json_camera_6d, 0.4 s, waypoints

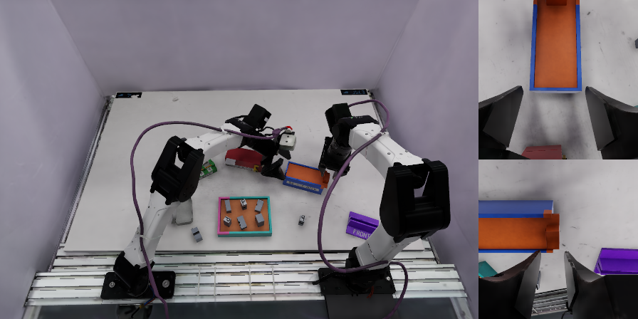R 284 42 916, 9 35 93, 95 26 -19, 31. L 156 23 970, 84 49 23, -31 79 -54, 83. Camera 881, -2 -56 -83
{"right": {"position": [0.284, 0.042, 0.916], "rotation": [0.309, -0.900, 0.306, 0.946, 0.259, -0.193], "gripper": 0.031}, "left": {"position": [0.156, 0.023, 0.970], "rotation": [0.441, -0.381, -0.812, -0.306, 0.787, -0.536], "gripper": 0.083}}

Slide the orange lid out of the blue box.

{"right": {"position": [0.284, 0.052, 0.937], "rotation": [0.300, -0.906, 0.299, 0.949, 0.251, -0.190], "gripper": 0.030}, "left": {"position": [0.165, 0.036, 0.981], "rotation": [0.432, -0.378, -0.819, -0.306, 0.793, -0.527], "gripper": 0.084}}
